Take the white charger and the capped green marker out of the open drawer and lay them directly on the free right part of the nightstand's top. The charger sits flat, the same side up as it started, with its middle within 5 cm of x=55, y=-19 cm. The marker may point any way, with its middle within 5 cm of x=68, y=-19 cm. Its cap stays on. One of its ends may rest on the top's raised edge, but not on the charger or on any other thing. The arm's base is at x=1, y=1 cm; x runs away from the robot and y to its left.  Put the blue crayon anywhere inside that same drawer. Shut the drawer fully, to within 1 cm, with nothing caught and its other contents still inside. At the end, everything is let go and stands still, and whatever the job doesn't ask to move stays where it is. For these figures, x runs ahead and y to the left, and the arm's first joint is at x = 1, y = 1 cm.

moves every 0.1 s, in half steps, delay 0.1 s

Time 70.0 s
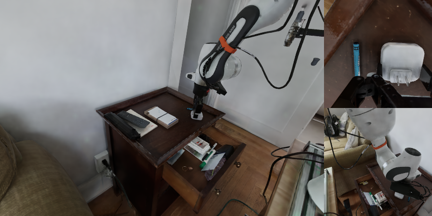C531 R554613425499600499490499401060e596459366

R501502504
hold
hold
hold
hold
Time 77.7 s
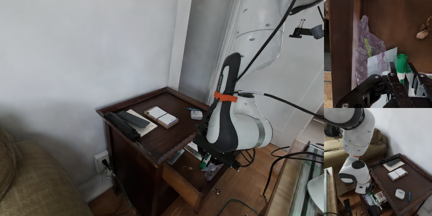C531 R559637367492599506425490565023e578475368

R496528507
R496530507
R498528506
R501524504
R504520501
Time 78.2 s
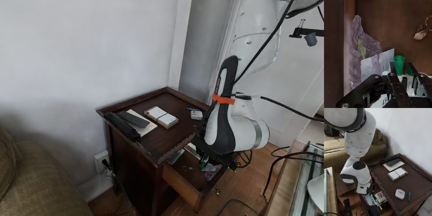C531 R558639368491599507425489565023e577477368

R504518501
R504518499
R504518499
R504518499
R507516498
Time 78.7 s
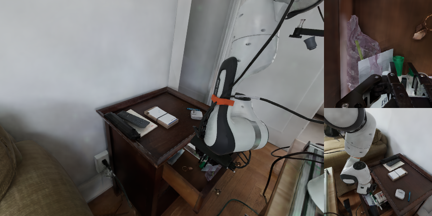C531 R558640368492599507425489566023e577478368

R507514498
R508514496e489510496
R508512496
R508512494
R508510494
